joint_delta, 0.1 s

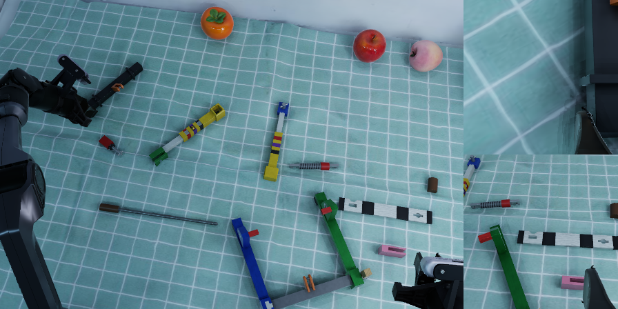R joints 0 34 -34 6 42 -8, 210 -283 237, 79 6 -62, 7 -100 -1, 24. L joints 26 137 -110 -33 58 73, 512 425 24, 38 -30 -88, -58 -82 2, 33. Camera -5 3 1022, 41 6 -91, 15 -99 0

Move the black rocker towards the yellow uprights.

R500500500500500500499 L490510497491471506501
